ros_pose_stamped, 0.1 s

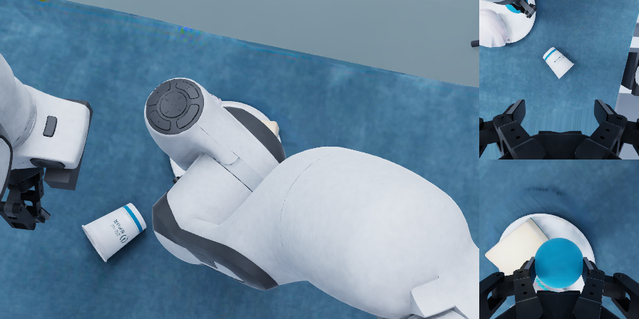R 468 73 97, 16 -9 -98, -78 60 -18, 53. L 337 258 306, 2 1 -100, -100 -6 -2, 85. Camera 141 -24 1003, 36 7 -93, 18 -98 0
right_pose: {position: {x: 0.4679, y: 0.0727, z: 0.0971}, orientation: {x: -0.442, y: 0.892, z: -0.076, w: 0.052}}
right_gripper: {position: 0.0529}
left_pose: {position: {x: 0.3370, y: 0.2576, z: 0.3061}, orientation: {x: -0.729, y: 0.684, z: -0.004, w: 0.008}}
left_gripper: {position: 0.0849}

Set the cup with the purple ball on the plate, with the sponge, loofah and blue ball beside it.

right_pose: {position: {x: 0.4353, y: 0.0331, z: 0.1044}, orientation: {x: -0.471, y: 0.879, z: -0.067, w: 0.040}}
right_gripper: {position: 0.0128}
left_pose: {position: {x: 0.3389, y: 0.2526, z: 0.2611}, orientation: {x: -0.783, y: 0.622, z: 0.000, w: 0.005}}
